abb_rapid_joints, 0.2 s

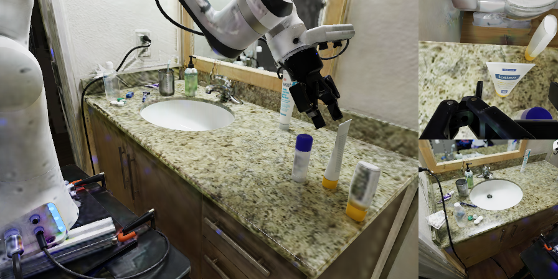R joints -6 12 -24 -121 -49 138 -79, 494 -396 152, -6 -61 -79, -100 9 1, 77. Camera -98 -579 373, 66 61 -43, 68 -73 2
MoveAbsJ [-6.3,12.0,-23.5,-120.8,-49.4,137.9,-78.5], vmax, fine, tool0;
g_MoveTo 76.8;

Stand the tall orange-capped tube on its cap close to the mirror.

MoveAbsJ [-6.6,12.2,-23.6,-120.7,-49.6,138.4,-78.7], vmax, fine, tool0;
g_MoveTo 77.2;
